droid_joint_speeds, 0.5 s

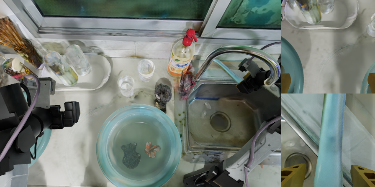R joints -53 134 103 -57 -23 -78, 330 -548 14, 35 21 -91, 45 -89 -4, 56. L joints -2 84 86 -59 8 12, 364 196 253, 54 -15 -83, -27 -96 0, 93. Camera 140 3 768, 34 -11 -93, -31 -95 0

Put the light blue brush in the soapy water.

[0.00, 0.00, 0.01, 0.01, 0.00, -0.01, 0.63, 0.00, 0.00, 0.00, 0.00, 0.00, 0.00, 0.00]
